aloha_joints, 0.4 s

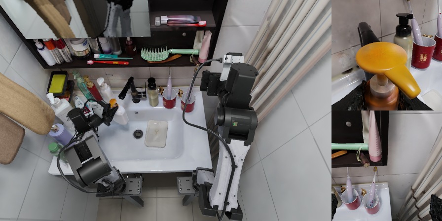R joints -10 64 108 -65 -4 -2, 265 -222 483, 93 -8 -37, -9 -100 0, 94. L joints 32 82 31 28 69 24, 346 216 181, 77 -63 -13, -63 -77 -4, 29. Camera -160 -32 946, 53 -1 -85, -2 -100 -1
[0.555, 1.434, 0.549, 0.488, 1.201, 0.423, 0.31, -0.174, 1.119, 1.882, -1.141, -0.069, -0.037, 1.00]

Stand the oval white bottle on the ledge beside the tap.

[0.563, 1.638, 0.699, 0.526, 1.165, 0.359, 0.21, -0.174, 1.119, 1.882, -1.141, -0.069, -0.037, 1.00]
